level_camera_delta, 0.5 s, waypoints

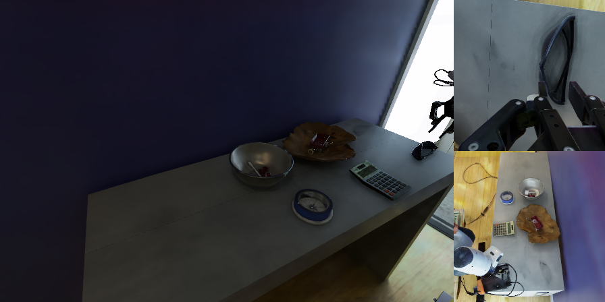R 722 361 679, -13 97 19, 55 23 -80, 30. Camera 458, -1 53 85, 100 1 0

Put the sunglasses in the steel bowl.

R498499513502499502499
